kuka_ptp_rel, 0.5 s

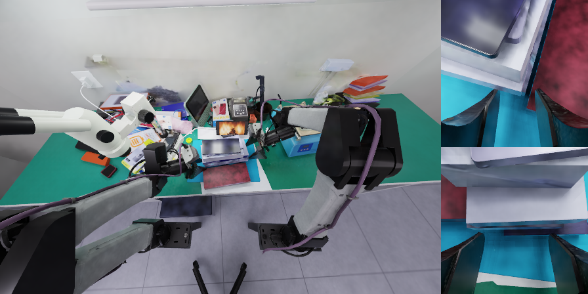R joints -2 120 79 -65 -57 -109, 335 -116 40, -13 84 -52, 99 14 -1, 67. L joints -1 79 19 18 55 37, 262 98 49, 41 -83 -38, -90 -44 -2, 38. Camera 56 2 562, 50 3 -87, 1 -100 -3

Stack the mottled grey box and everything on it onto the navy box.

R: PTP_REL {A1 -0.04, A2 0.09, A3 0.16, A4 -0.07, A5 -0.01, A6 -0.07}
R: GRIP(66.4)
L: PTP_REL {A1 0.00, A2 0.00, A3 -0.20, A4 0.16, A5 0.00, A6 0.00}
L: GRIP(37.2)
